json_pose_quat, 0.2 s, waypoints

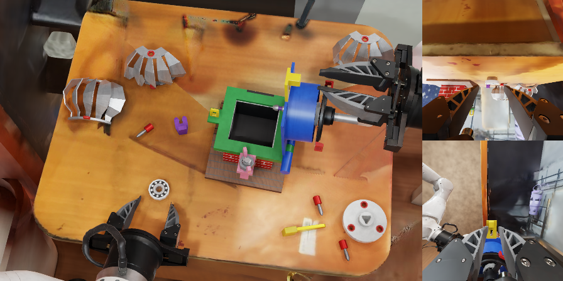R 454 -143 247, 23 97 3, 97 -23 0, 23. L 362 102 34, 84 -17 -51, 20 98 0, 50. Camera 95 19 924, 39 -1 -92, -2 -100 0
{"right": {"position": [0.454, -0.143, 0.247], "rotation": [0.446, -0.545, -0.432, -0.563], "gripper": 0.023}, "left": {"position": [0.362, 0.102, 0.034], "rotation": [0.492, 0.086, 0.865, -0.048], "gripper": 0.050}}

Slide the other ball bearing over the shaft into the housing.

{"right": {"position": [0.453, -0.144, 0.246]}, "left": {"position": [0.371, 0.100, 0.028]}}
